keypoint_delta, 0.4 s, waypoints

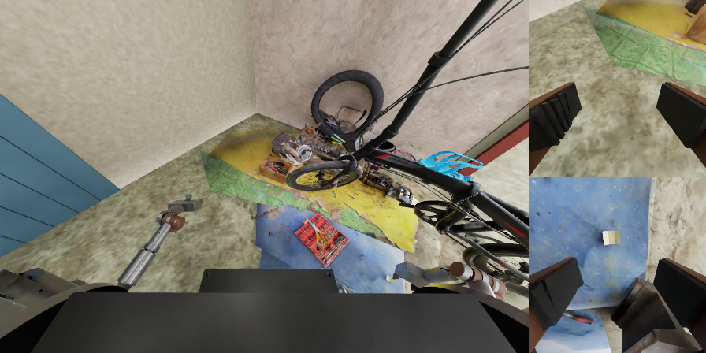R 666 896 95, 0 100 0, 81 0 -59, 66. L -453 784 499, 0 68 73, 100 -1 1, 72. Base. Camera 1004, -1 75 66, 100 2 0

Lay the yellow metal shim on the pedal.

R504529527494500501507500501 L500500500500500500500500500 B500500501
